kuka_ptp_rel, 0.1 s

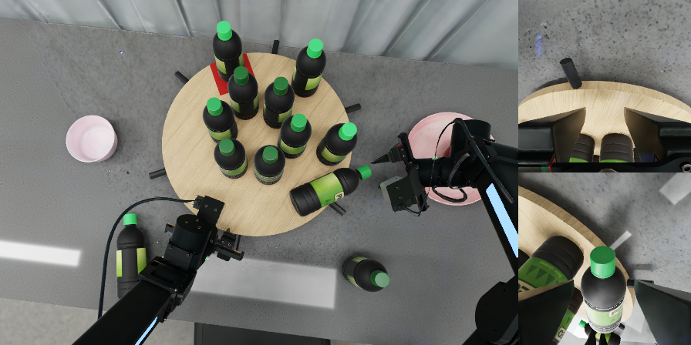R joints -15 138 99 -54 -37 -136, 446 -261 114, 11 60 -79, -84 -37 -40, 57. L joints -23 110 41 6 4 -3, 329 101 79, 39 -25 -89, 37 93 -10, 47. Camera 314 1 853, 18 1 -98, 0 -100 -1

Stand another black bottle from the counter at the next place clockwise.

R: GRIP(57.7)
L: PTP_REL {A1 4.87, A2 3.29, A3 7.44, A4 -7.02, A5 3.25, A6 9.57}
L: GRIP(47.8)
